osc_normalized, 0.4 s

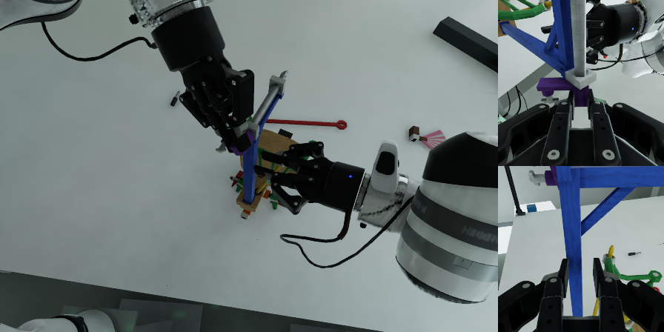R 363 7 328, 29 93 -23, 95 -30 -2, 29. L 334 49 437, -51 -47 -72, -27 -71 65, 18. Camera 140 8 756, 45 5 -89, 14 -99 1

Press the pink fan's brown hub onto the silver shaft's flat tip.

[0.209, -0.287, -0.005, -0.109, 0.234, -0.059, 0.34, 0.000, 0.000, 0.000, 0.000, 0.000, 0.000, 1.00]
